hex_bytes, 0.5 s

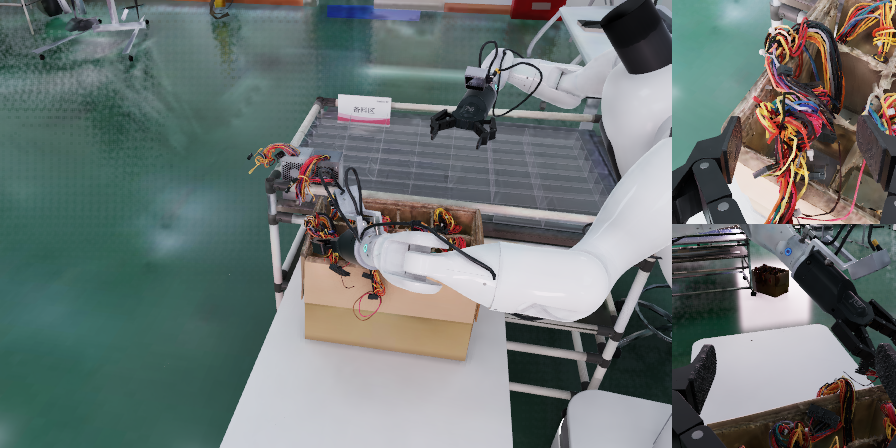R 256 529 1046, -43 8 -90, -90 0 43, 95. L -7 702 933, -31 50 81, 94 0 35, 72. Camera 1028, 0 58 81, 100 0 0

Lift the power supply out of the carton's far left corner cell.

8008008008008008000007E48018DA7FB80680A4E6
